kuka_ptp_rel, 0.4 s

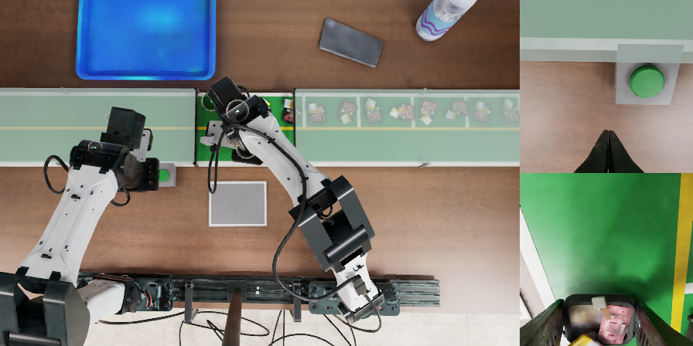R joints 35 125 94 -60 0 -47, 333 -14 47, -2 -3 -100, 99 -14 -1, 42. L joints -7 89 57 -59 -1 -9, 249 218 91, -3 0 -100, 2 -100 0, 0. Camera 157 -17 998, 12 -2 -99, 2 -100 2

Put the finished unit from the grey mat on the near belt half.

R: GRIP(31.2)
